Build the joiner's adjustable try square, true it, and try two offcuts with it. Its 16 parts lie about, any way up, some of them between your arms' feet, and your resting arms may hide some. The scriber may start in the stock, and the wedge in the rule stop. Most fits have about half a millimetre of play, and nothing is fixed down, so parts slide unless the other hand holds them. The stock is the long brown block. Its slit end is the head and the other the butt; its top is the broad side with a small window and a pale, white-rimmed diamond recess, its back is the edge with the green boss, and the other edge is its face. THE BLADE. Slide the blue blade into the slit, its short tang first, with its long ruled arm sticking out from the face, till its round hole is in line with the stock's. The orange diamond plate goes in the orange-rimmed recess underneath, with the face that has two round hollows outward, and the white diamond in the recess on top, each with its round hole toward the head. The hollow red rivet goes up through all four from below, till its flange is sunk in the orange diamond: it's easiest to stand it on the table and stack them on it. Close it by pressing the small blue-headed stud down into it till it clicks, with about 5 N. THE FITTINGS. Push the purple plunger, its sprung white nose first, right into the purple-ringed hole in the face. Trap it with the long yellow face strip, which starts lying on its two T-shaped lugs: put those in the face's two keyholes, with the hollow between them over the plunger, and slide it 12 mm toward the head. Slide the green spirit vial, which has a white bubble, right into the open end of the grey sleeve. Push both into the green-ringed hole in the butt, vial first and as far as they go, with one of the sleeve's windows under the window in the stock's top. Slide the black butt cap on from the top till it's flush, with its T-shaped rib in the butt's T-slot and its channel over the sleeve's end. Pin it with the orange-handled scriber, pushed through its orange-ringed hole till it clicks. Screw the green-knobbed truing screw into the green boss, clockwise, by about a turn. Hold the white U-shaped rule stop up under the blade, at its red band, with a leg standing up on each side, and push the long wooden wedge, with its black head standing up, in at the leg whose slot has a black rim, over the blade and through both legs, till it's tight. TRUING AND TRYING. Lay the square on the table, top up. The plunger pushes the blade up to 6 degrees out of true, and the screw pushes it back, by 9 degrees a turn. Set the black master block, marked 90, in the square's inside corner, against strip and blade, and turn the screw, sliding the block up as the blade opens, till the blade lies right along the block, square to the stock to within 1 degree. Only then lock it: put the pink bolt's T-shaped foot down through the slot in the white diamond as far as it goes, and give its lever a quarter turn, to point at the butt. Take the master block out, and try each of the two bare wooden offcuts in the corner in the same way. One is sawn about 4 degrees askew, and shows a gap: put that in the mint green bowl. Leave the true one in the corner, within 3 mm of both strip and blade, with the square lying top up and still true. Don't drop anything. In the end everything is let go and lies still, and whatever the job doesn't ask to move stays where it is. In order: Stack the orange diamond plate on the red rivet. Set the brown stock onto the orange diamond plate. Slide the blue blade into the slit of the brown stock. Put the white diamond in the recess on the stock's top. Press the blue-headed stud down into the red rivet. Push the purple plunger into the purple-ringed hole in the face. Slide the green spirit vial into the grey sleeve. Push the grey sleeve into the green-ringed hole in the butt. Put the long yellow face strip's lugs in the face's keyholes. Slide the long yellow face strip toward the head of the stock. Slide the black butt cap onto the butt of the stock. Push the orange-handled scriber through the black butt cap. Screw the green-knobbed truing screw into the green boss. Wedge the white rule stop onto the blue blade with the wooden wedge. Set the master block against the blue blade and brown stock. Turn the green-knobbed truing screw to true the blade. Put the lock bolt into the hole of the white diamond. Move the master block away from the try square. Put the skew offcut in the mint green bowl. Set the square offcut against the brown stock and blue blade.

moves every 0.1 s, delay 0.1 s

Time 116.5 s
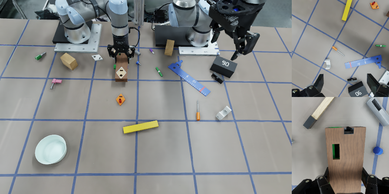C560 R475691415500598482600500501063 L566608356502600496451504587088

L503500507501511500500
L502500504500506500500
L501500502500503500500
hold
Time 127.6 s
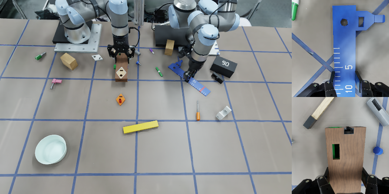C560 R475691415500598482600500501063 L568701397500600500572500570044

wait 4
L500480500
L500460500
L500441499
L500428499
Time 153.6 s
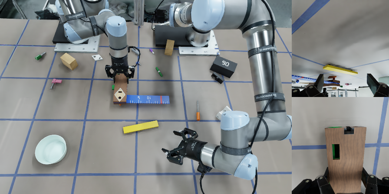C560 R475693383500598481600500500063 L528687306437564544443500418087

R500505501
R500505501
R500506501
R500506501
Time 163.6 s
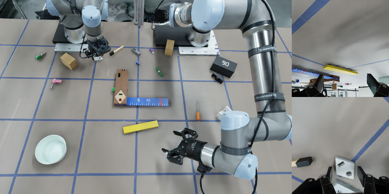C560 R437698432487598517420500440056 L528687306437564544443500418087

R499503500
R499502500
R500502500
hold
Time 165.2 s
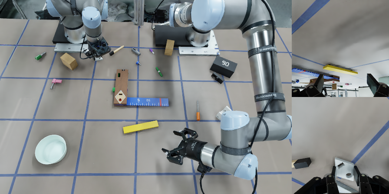C560 R437700432487598517420500440039 L528687306437564544443500418087

R500500500500500500460
R500500500500500500460
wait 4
R500480500
R500460500
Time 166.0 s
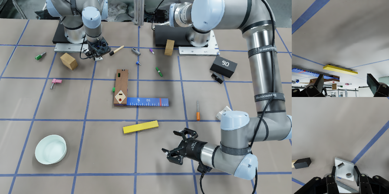C560 R437699432487598517420500440039 L528687306437564544443500418087

R500440499
R500427499
R500441500
R500458501
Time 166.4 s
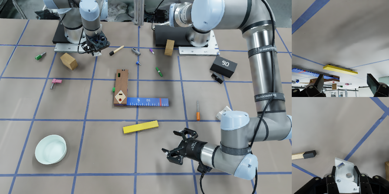C560 R437688431487598517420500440039 L528687306437564544443500418087

R500475501
R500487501
R500493500
R501497500
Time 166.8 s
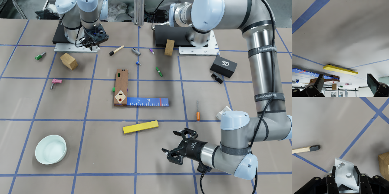C560 R437680432487598517420500440039 L528687306437564544443500418087

hold
hold
R500502499
R500502499
R500502499
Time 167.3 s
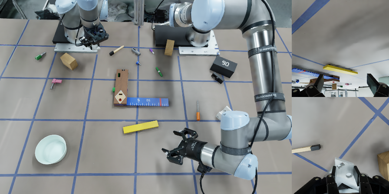C560 R437679432487598517420500440039 L528687306437564544443500418087

R500502500
R499502501
hold
hold
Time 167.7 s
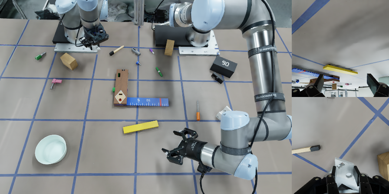C560 R437679432487598517420500440039 L528687306437564544443500418087

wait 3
R501499499499499499490
R502498495499496499490
R504497489499491499490
R506495480499485498490
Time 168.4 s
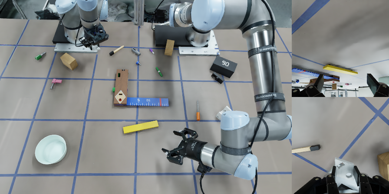C560 R437679432487598516421500439039 L528687306437564544443500418087

R509493472499479498490
R511492463499473497490
R514491456499468497490
R518492449499463496490
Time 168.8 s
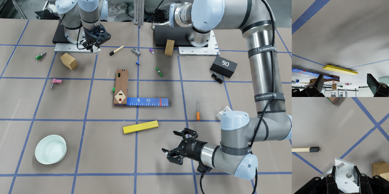C560 R439678426487598514431501427039 L528687306437564544443500418087

R521493443499458497490
R525495438498455497490
R529497434498451497490
R532499431498449498490
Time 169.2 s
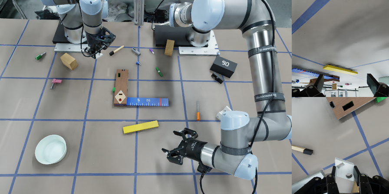C560 R444676411486599507464501407039 L528687306437564544443500418087

R536502429498448498490
R538505429498447499490
R541509429498447500490
R543512431498447501490
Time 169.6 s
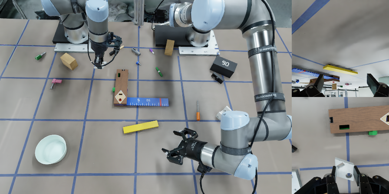C560 R452677394486599499507500400039 L528687306437564544443500418087

R544515434498448502490
R544518438498450502490
R544520442498453502490
R542521447498456503490
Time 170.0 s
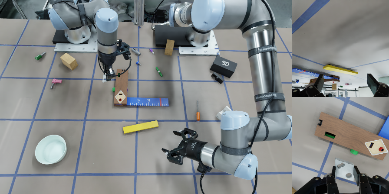C560 R462680378487599492548499412039 L528687306437564544443500418087

R539521453498460503490
R536520460498464503490
R531518467498470503490
R526515474498476502490
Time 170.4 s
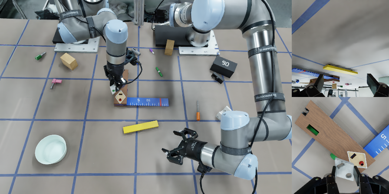C560 R470684368488598487571499430039 L528687306437564544443500418087

R519511481499483502490
R513507488499489501490
R508505493500494501490
R504503496500497500490
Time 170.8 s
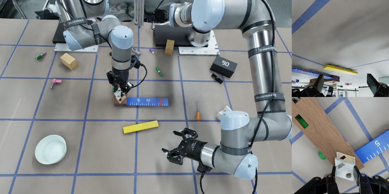C560 R475687363489598484582500443039 L528687306437564544443500418087

R503502498
R502501499
R502501499
hold
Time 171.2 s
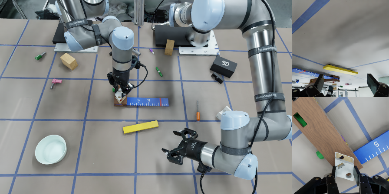C560 R475688363489598483583500444039 L528687306437564544443500418087

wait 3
R500501500
R500502500
R499503500
R499503501
R499504501
R499504501
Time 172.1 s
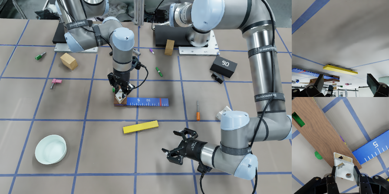C560 R476688362489598483583500444039 L528687306437564544443500418087

R499504501
R499504501
R499504501
R499505501
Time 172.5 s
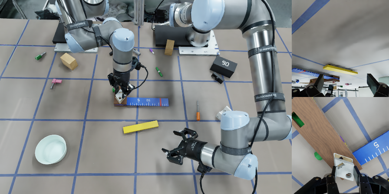C560 R476689362489598483583500444039 L528687306437564544443500418087

R499505501
R499505501
R499505501
R499504501
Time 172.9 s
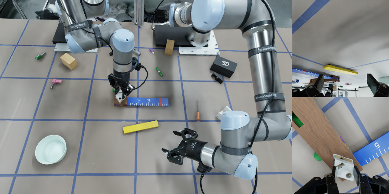C560 R476690362489598483583500444039 L528687306437564544443500418087

R499504501
R499504501
R499504501
R499505501
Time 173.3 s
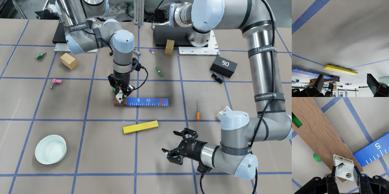C560 R476691362489598483583500444039 L528687306437564544443500418087

R499505501
R499505501
R499504501
R499503501
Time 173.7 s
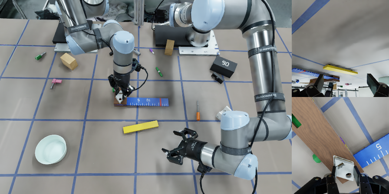C560 R476692362489598483583500444039 L528687306437564544443500418087

R499502501
hold
hold
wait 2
R500500500500500500516
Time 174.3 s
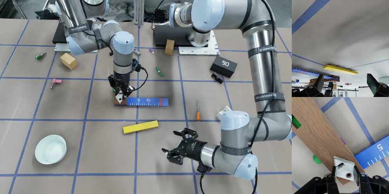C560 R476692363489598483583500444039 L528687306437564544443500418087

R500500500500500500516
R500500500500500500516
R500500500500500500516
R500487500500500500512
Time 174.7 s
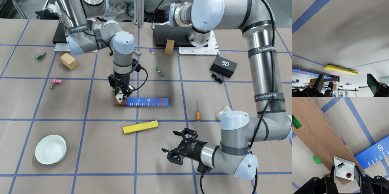C560 R476692363489598483583500444049 L528687306437564544443500418087

R500474500
R500462500500500500533
R501453499500500500533
R501462499500500500533
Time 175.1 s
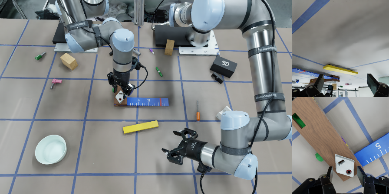C560 R475688363489598484583500444055 L528687306437564544443500418087

R501472499499500500532
R501483499499500500518
R501490499
R501494499
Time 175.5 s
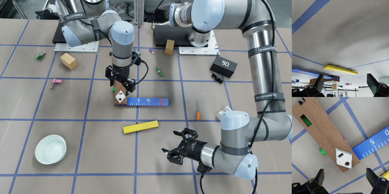C560 R475681363489598484583500444087 L528687306437564544443500418087

R501496499
R501497499
hold
hold
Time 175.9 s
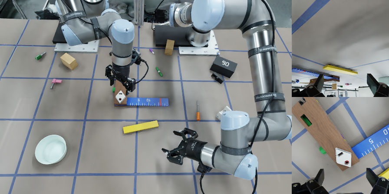C560 R475680363489598483583500444087 L528687306437564544443500418087

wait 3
R501501502500501499500
R503499506499504497500
R506497513498509494500
R510494522497516490500
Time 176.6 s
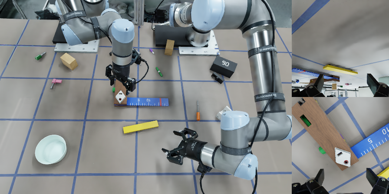C560 R476679363489598483582499443087 L528687306437564544443500418087

R514491530497522487500
R518489538497528483500
R520487544497533480500
R522486550498536478500
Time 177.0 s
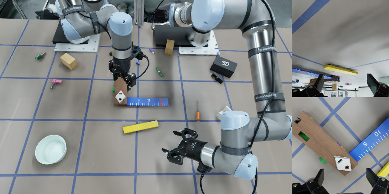C560 R480677370498598481568488428087 L528687306437564544443500418087

R522486553499538477500
R522486556500538476500
R521487556502538476500
R519487555503536476500
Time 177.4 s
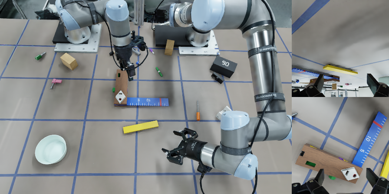C560 R485673383510597478539476411087 L528687306437564544443500418087

R517489551504533477500
R514491545504528480500
R511493538504523483500
R508495528504517488500
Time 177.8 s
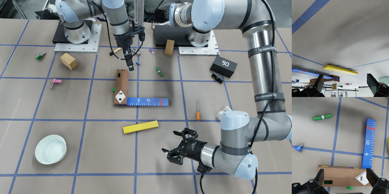C560 R489671393521595477512474404087 L528687306437564544443500418087

R505497519503511492500
R503499511502506495500
R501500506501503498500
R500500503
